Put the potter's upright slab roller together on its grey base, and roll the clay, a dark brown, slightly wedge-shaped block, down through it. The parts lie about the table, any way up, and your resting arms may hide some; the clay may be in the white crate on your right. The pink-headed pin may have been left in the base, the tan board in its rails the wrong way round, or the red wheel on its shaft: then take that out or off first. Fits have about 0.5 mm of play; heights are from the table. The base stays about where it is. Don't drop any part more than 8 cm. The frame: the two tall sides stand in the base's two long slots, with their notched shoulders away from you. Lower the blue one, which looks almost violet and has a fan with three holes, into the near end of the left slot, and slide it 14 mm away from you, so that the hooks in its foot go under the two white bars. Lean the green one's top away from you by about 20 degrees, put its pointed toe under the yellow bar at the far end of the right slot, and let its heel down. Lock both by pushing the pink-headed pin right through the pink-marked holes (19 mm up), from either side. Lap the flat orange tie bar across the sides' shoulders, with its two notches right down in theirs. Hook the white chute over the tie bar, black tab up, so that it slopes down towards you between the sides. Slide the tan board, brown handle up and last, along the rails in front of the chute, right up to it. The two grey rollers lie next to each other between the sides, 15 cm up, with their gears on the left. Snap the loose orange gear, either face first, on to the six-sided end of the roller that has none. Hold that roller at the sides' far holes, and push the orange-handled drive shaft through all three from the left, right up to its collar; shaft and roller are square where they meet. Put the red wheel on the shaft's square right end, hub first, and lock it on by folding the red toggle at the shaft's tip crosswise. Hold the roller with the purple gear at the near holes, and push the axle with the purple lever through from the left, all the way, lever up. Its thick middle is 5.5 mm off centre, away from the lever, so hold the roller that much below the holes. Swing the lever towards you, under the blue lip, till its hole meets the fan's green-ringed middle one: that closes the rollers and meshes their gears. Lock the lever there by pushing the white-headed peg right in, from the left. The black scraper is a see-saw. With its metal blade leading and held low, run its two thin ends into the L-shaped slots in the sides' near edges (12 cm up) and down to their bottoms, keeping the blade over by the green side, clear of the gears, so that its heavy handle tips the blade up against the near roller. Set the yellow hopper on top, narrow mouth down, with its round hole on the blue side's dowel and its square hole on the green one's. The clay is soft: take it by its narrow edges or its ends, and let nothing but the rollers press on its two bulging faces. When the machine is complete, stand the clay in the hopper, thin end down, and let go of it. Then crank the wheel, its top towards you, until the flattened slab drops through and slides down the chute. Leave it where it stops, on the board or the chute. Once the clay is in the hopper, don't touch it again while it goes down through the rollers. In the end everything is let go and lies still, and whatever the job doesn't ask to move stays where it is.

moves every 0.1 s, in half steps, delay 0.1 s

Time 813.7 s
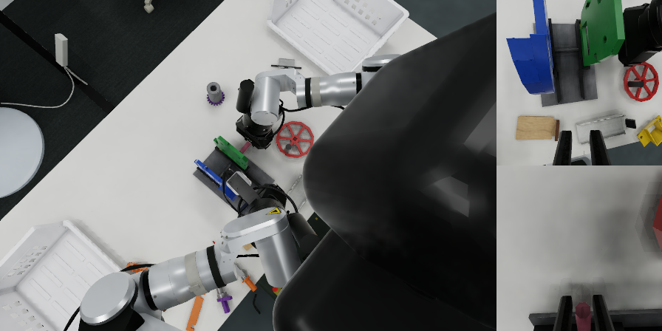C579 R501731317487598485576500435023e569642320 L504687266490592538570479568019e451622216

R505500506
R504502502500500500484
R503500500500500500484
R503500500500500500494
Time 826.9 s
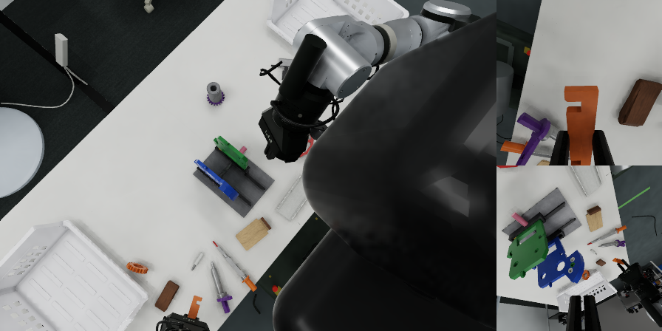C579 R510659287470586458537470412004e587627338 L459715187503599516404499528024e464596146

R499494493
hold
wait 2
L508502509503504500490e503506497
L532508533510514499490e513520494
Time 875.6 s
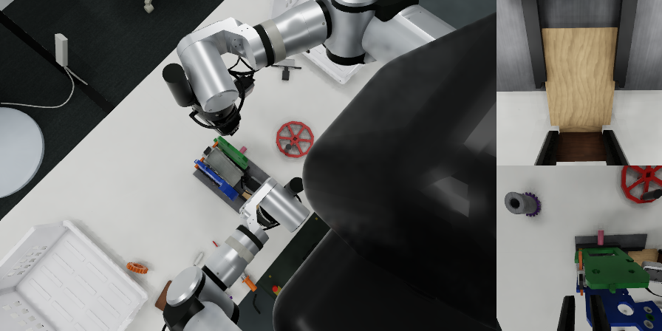C579 R479678314499600500576501435017e543608335 L516730262499600500565501576044e477646215

L491500505
L493500504
L493500504
L491500505
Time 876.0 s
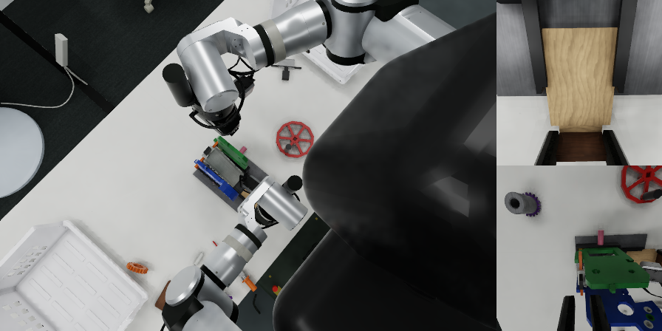C579 R479678314499600500576501435017e543608335 L515730263499600500565501576044e477646215

L491500505
L491500505
L493500504
L491500505
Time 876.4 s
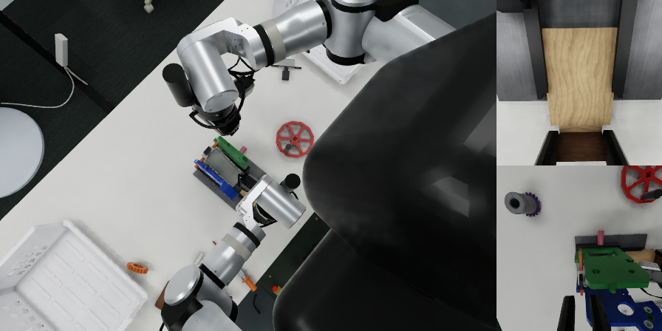C579 R479678314499600500576501435017e543608335 L514730264499600500565501576044e477646215

L491500505
L490500506
L490500506
L493500504
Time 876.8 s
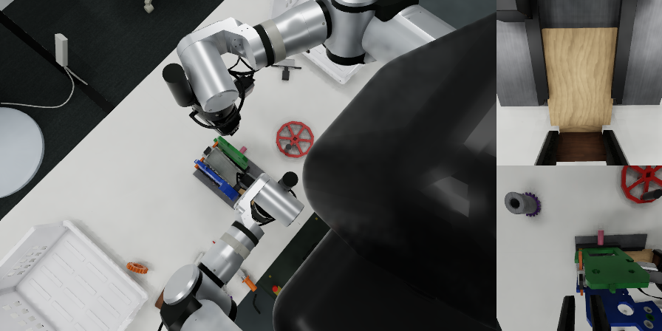C579 R479678314499600500576501435017e543608335 L513730265499600500565501576044e476645216

L493500504
L491500505e492492509
L490500506
L490502506
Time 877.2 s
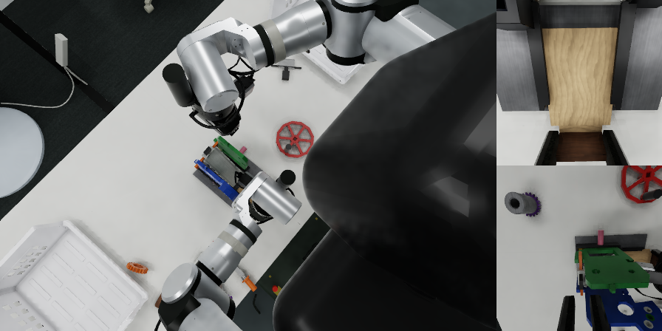C579 R479678314499600500576501435017e543608335 L512730266500600500564501577044e476645217

L493502504
L494500502
L494500502
L493500504
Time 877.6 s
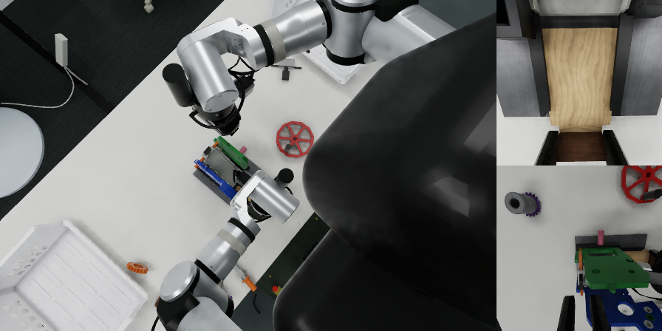C579 R479678314499600500576501435017e543608335 L511730267499600500565501576044e475644218

L491500505
L493500504
L496500501
L497500500
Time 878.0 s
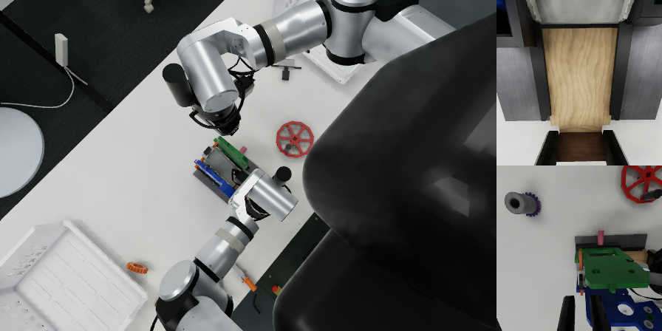C579 R479678314499600500576501435017e543608335 L510730267499600500565501576044e475644218

L497500500
L499500501
L497500503
L496500504
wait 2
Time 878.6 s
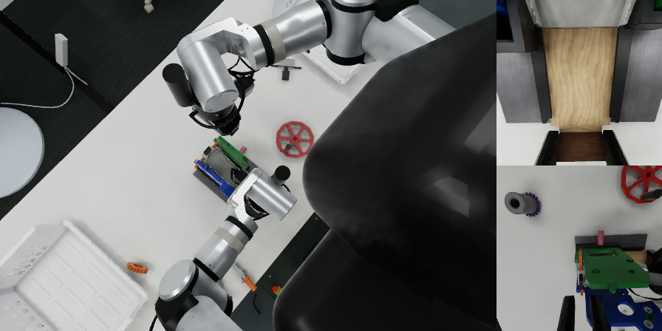C579 R479678314499600500576501435017e543608335 L509730268499600500565501576044e475644218

hold
hold
L500502500500500500514
L500500500500500500509
L500500500500500500507
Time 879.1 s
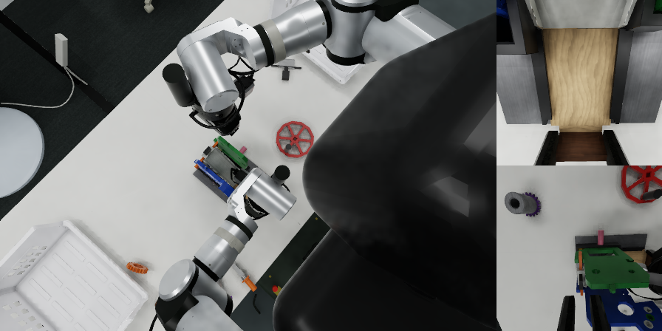C579 R479678314499600500576501435017e543608335 L509730268499600500564501576053e475644218

hold
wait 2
L501480499
L501460499
L499452501
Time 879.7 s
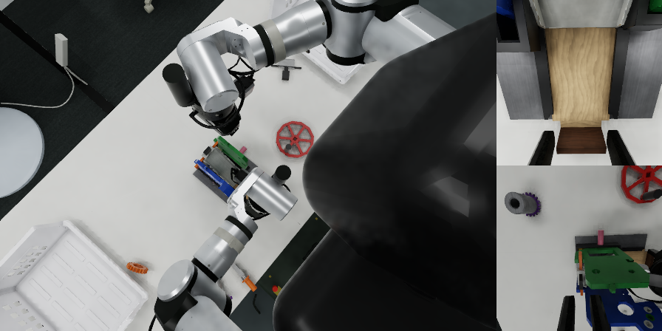C579 R479678314499600500576501435017e543608335 L509727268499600499565501576053e474643218

L499452501
L499472501
L499492501
hold
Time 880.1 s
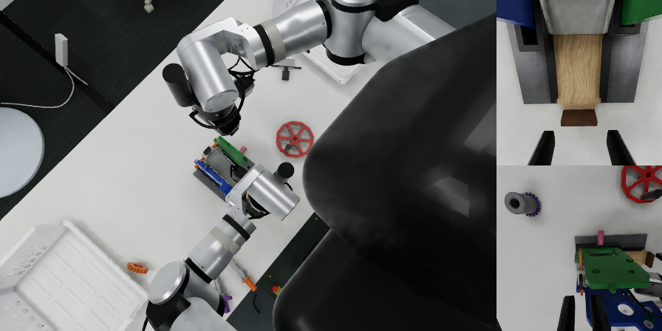C579 R479678314499600500576501435017e543608335 L509720268499600500565501576053e471641218

hold
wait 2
L500486503e493494504
L499448511501498499500e475474517
L499408517504498499500e454452530
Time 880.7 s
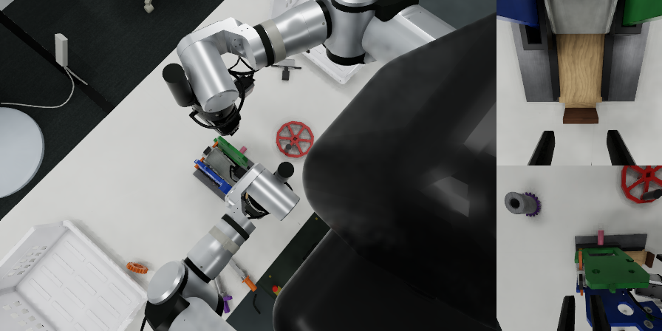C579 R479678314499600500576501435017e543608335 L509717268500600499564501577053e469640219

L497390511e447438537
L494398500e453438531
L493432495e468454521
L495472497e487480509
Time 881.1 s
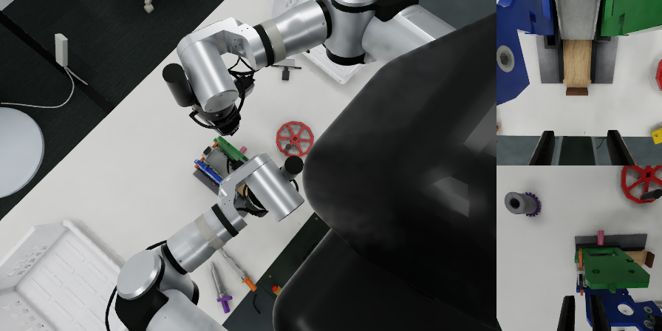C579 R479678314499600500576501435017e543608335 L509698269500600501563499578053e461630225

L496494498
hold
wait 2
L491494502497502497500e495496497
L467470511497500487500e477482480
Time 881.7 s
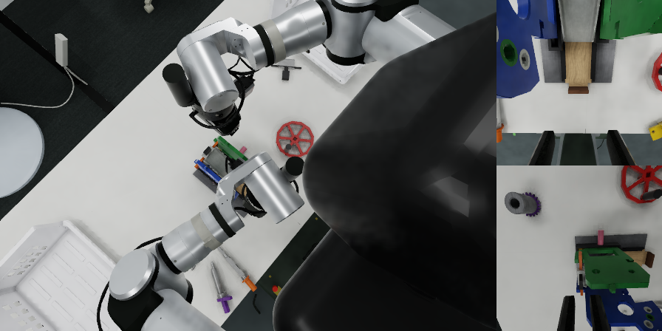C579 R479678314499600500576501435017e543608335 L509695269500600501564499577053e459627225

L436438527499496477500e456466459
L413410537506494471500e447454446
L410394540516496470500e447448437
L419396535521498476500e458452444
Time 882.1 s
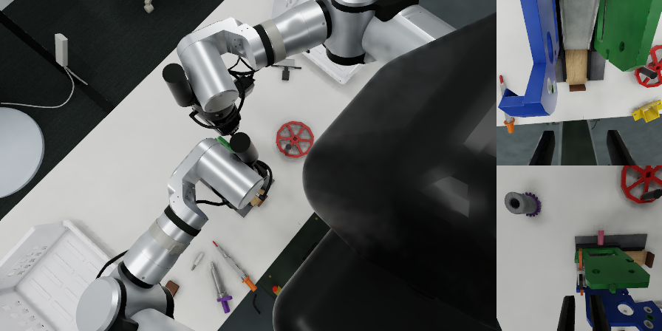C579 R479678314499600500576501435017e543608335 L497681273519598501564487576053e451621218

L446428524516498485500e474468462
L477470510507498493500e491488484
L494494502
hold
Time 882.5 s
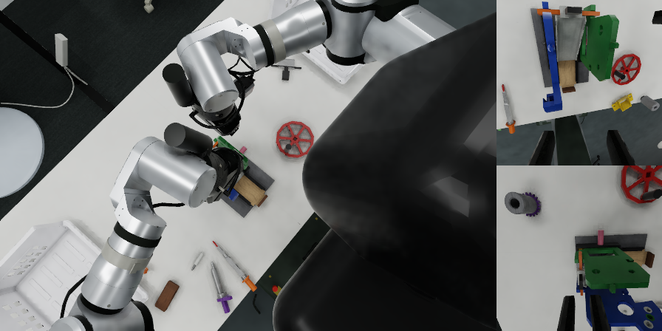C579 R479678314499600500576501435017e543608335 L487669277528596510562474574053e446615211

hold
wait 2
L490506504500492500500e502504496
L462518512496470498500e504512486
L420534518495444497500e507524472
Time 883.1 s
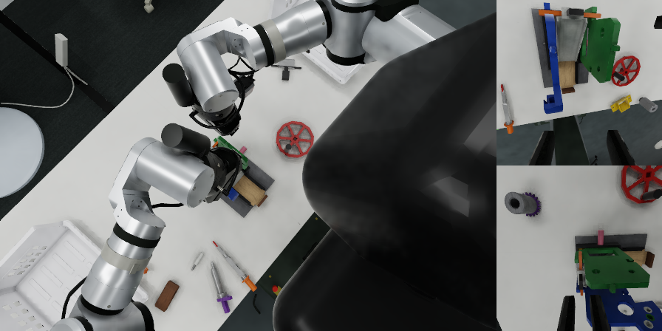C579 R479678314499600500576501435017e543608335 L486670278528595511557474578053e446616210

L380554510492420497500e510532457
L347578484485402495500e515538444
L323598443479392495500e521540436
L315614394475384496500e524538428
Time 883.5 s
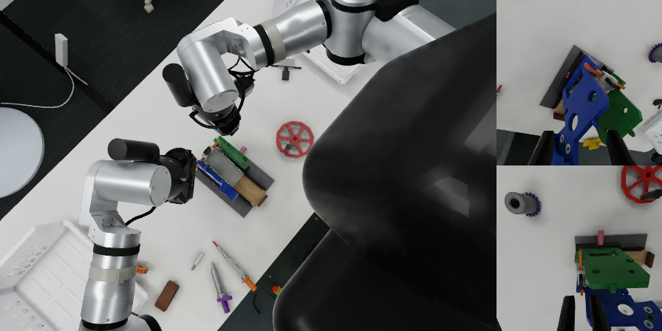C579 R479678314499600500576501435017e543608335 L459682278520596519501481598053e449622201

L326620347470384497500e527534425
L351618308467390499500e530528428
L386606294466400501500e529522434
L421586300469416501500e526516445
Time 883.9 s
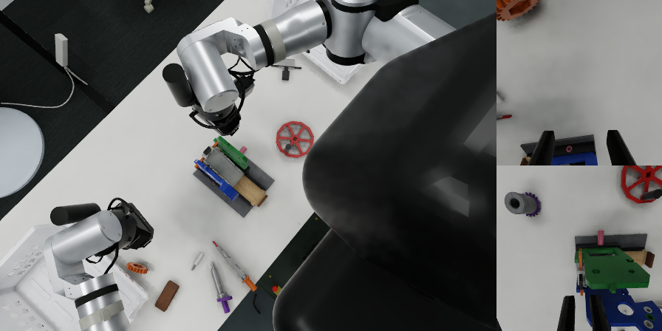C579 R479678314499600500576501435017e543608335 L425705247508599510427499569053e454628188

L453560336476438500500e521510457
L478536397486464499500e513506475
L494514460494488500500e505502490
L500502494
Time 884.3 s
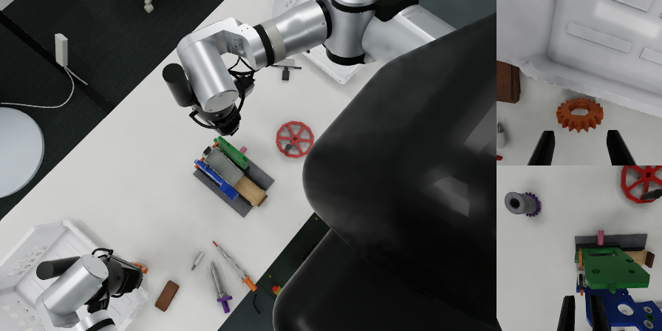C579 R479678314499600500576501435017e543608335 L415716219506600498407507537053e458630180

hold
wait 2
R501504501e500502500
R504510504e504508499
R506522510503502500500e510518499
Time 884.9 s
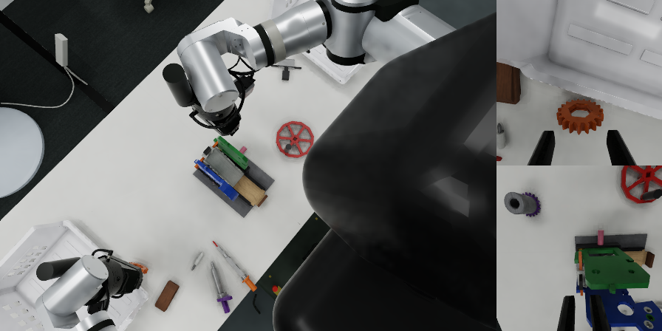C579 R480678314499600500576501435017e543609335 L415716218506600498407507536053e458630180

R510532515507502502500e514528498
R517542517507502502500e523536499
R523550517507504502500e530544498
R527556521508504503500e536550495
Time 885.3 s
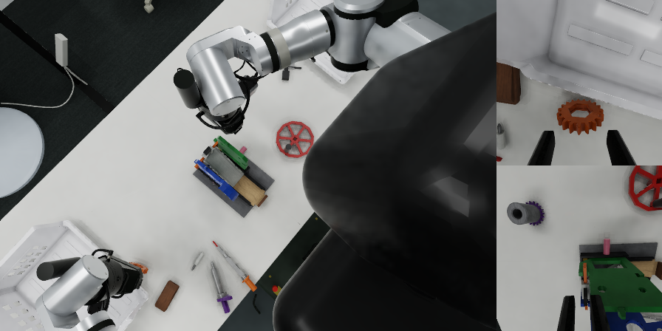C579 R482685319497600506575506434017e547614334 L415716218506600498407507536053e458630180

R533560522510504505500e543554491
R540564526512506505500e549558489
R546566528514508504500e555560483
R552566529514508504500e561560481
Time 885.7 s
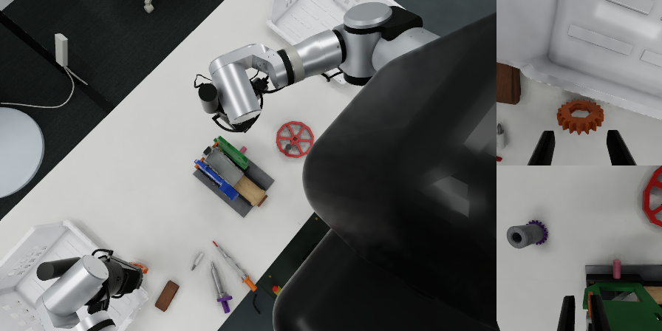C579 R488696325493598516572516433017e555625332 L415716218506600498407507536053e458630180

R562562531515508502500e565558477
R570560534517510501500e572554473
R577556536518512502500e576552468
R584550535520512501500e580546464
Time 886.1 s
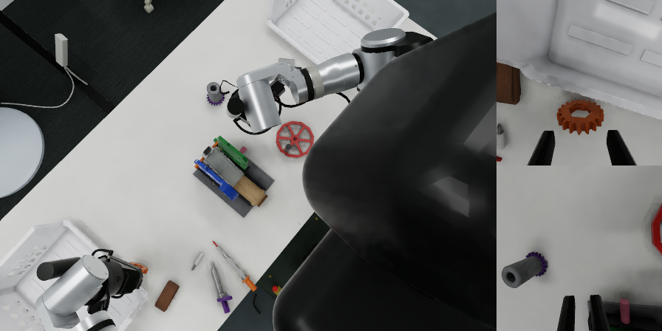C579 R499707334491595531567528431017e569636328 L415716218506600498407507536053e458630180

R593544535521514500500e582542459
R598536536523514499500e582534457
R604528536524514497500e583528455
R610518533526512496500e581522452
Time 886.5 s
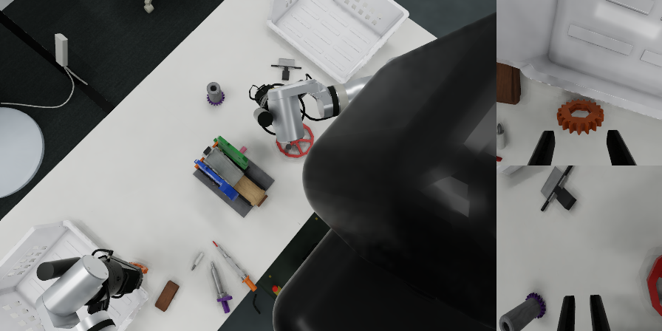C579 R520715345495586551560543433017e587644319 L415716218506600498407507536053e458630180

R611508532526512493500e579514451
R613502528525512492500e574508451
R609494523525512492500e569504452
R604488520523510490500e565498453
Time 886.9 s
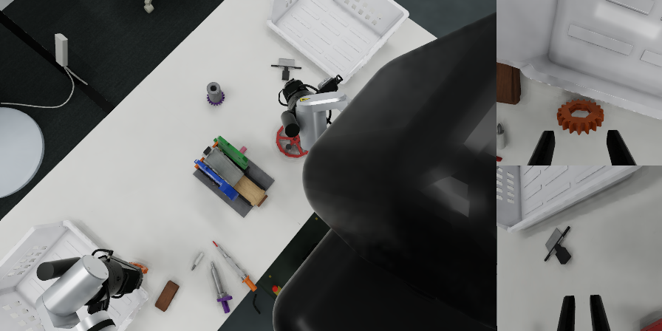C579 R539714352502575566557553437017e600646311 L415716218506600498407507536053e458630180

R598482517523508490500e559494455
R590480514520506490500e553492461
R580480509518506490500e546490464
R566478508516504491500e537490470
